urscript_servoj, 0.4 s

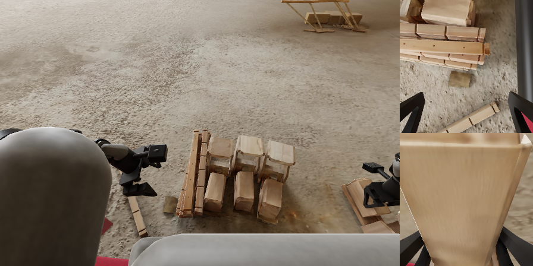R joints -13 56 -15 -66 16 57 -42, 365 -543 85, -4 0 -100, 8 -100 -1, 59. L joints -14 90 -36 -133 16 11 -46, 370 189 238, 2 -53 -85, -100 -1 -2, 89. Torso joints 14. Base. Camera 65 60 740, 70 0 -71, 0 -100 0
servoj([-0.2319, 0.9729, -0.2630, -1.1597, 0.2716, 1.0029, -0.7377]) # right
rq_move(87) # right
servoj([-0.2390, 1.5740, -0.6244, -2.3235, 0.2761, 0.1852, -0.8063]) # left
rq_move(2) # left
set_torso([0.014])
set_base([0.000, 0.000, 0.0000])

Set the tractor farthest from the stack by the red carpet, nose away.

servoj([-0.2470, 0.9725, -0.2583, -1.1596, 0.2656, 0.9947, -0.7408]) # right
rq_move(148) # right
set_base([0.000, 0.000, 0.0006])
